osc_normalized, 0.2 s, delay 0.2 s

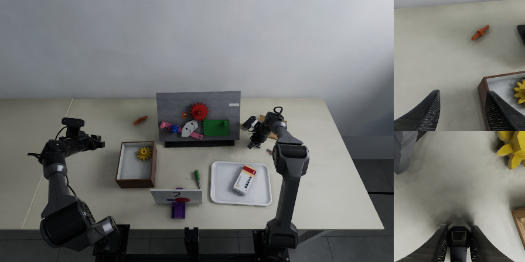R 460 -286 18, 13 16 -98, 76 -65 0, 25. L 321 393 239, 71 -8 -70, -11 -99 0, 47. Camera -168 -41 1030, 56 3 -83, 4 -100 -1

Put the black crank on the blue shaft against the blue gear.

[-0.044, 0.292, 0.146, -0.079, -0.157, 0.194, 1.00, 0.000, 0.000, 0.000, 0.000, 0.000, 0.000, 0.03]
